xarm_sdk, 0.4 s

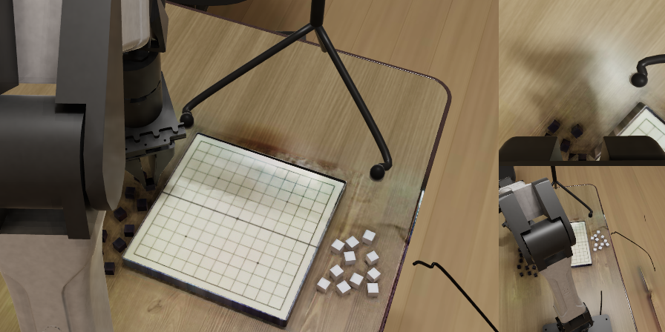R 313 114 32, 14 14 -98, 63 -78 -2, 8. Camera -99 -167 697, 56 22 -80, 36 -93 0
arm.set_servo_cartesian([312.6, 113.9, 32.5, -178.7, -11.5, 38.7])
arm.set_gripper_position(93)

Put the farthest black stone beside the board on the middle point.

arm.set_servo_cartesian([308.4, 19.2, 67.2, -179.5, -14.8, 7.3])
arm.set_gripper_position(45)
